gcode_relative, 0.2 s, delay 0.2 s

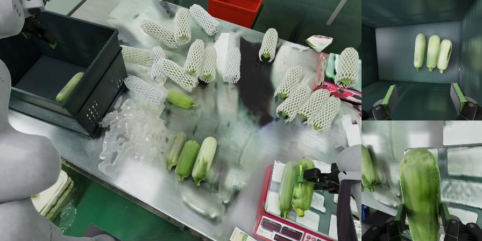R 524 -330 212, 1 38 -93, 4 -93 -38, 61. L 533 715 444, 25 22 -94, 10 -97 -20, 88. Camera 160 -5 1032, 43 20 -88, 42 -91 0

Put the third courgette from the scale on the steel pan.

T1 G91 G1 X0.2 Y-2.9 Z-3.8 A0.0 B0.0 C0.0 S20.6
